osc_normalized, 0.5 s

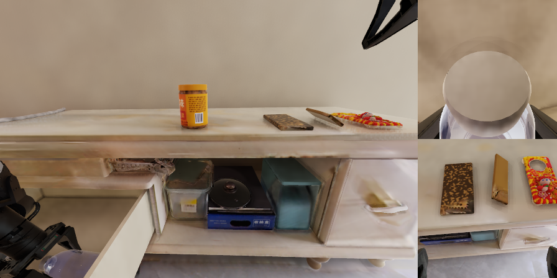R 296 -269 167, 81 -6 -59, -7 -100 0, 97. L 295 359 -300, 10 -46 -88, 98 -11 17, 61. Camera 54 -6 105, 95 3 -32, 3 -100 -2

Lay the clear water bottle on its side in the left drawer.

[0.000, 0.000, 0.000, 0.000, 0.000, 0.000, -0.99, 0.001, -0.003, -0.038, 0.001, -0.002, -0.003, -0.63]
